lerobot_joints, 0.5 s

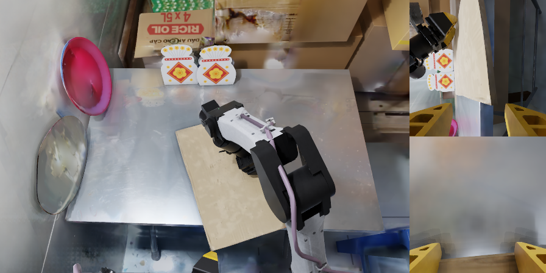R joints 28 121 82 -62 33 107, 344 -145 20, 11 -55 -83, -97 -25 3, 61. L joints -115 108 36 -35 -71 -23, 63 -15 30, 90 -31 -30, -31 2 -95, 43. Camera -12 -27 825, 46 4 -89, 1 -100 -4
{"right_j1.pos": 28.2, "right_j2.pos": 121.4, "right_j3.pos": 81.6, "right_j4.pos": -61.7, "right_j5.pos": 33.1, "right_j6.pos": 106.9, "right_grip.pos": 65, "left_j1.pos": -114.5, "left_j2.pos": 108.3, "left_j3.pos": 35.8, "left_j4.pos": -34.8, "left_j5.pos": -71.2, "left_j6.pos": -22.9, "left_grip.pos": 46}

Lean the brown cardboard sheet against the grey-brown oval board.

{"right_j1.pos": 22.4, "right_j2.pos": 104.6, "right_j3.pos": 72.7, "right_j4.pos": -56.5, "right_j5.pos": 30.7, "right_j6.pos": 86.0, "right_grip.pos": 65, "left_j1.pos": -118.4, "left_j2.pos": 118.8, "left_j3.pos": 36.1, "left_j4.pos": -28.4, "left_j5.pos": -78.4, "left_j6.pos": -19.6, "left_grip.pos": 47}
